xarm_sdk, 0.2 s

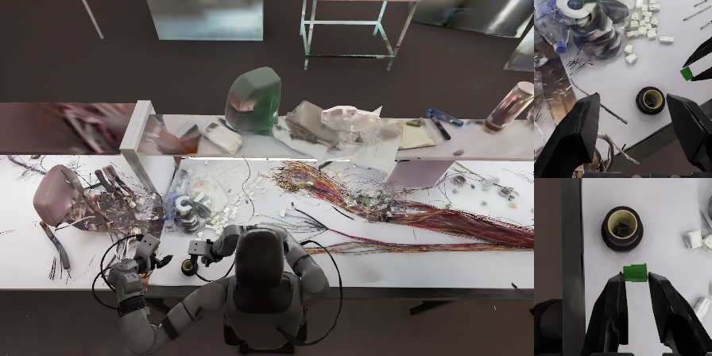R 150 216 88, 2 53 -85, 100 -3 1, 20. L 145 341 167, 62 -33 -72, -47 -88 1, 60. Camera -174 0 1085, 56 0 -83, 1 -100 1
right.set_servo_cartesian([149.9, 215.8, 87.5, 179.6, -32.1, 88.4])
right.set_gripper_position(213)
left.set_servo_cartesian([144.8, 341.0, 166.8, 179.4, -44.3, -27.5])
left.set_gripper_position(634)

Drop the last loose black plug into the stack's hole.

right.set_servo_cartesian([148.2, 217.1, 70.0, 179.2, -29.9, 88.3])
right.set_gripper_position(0)
left.set_servo_cartesian([144.9, 341.1, 166.9, 179.5, -44.4, -27.5])
left.set_gripper_position(644)
